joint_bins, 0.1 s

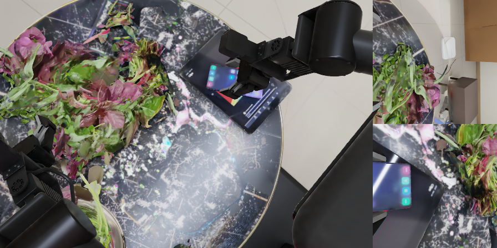R joints 14 -37 15 -120 -30 60 1, 340 -206 41, 44 28 -85, 51 -86 -2, 67. L joints -6 9 -3 -105 9 55 -5, 561 215 151, 80 -16 -58, -16 -99 5, 97. Camera 200 96 898, 16 -17 -97, -73 -68 0

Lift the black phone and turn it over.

128 129 115 115 116 144 128 63 129 129 134 116 153 139 140 222
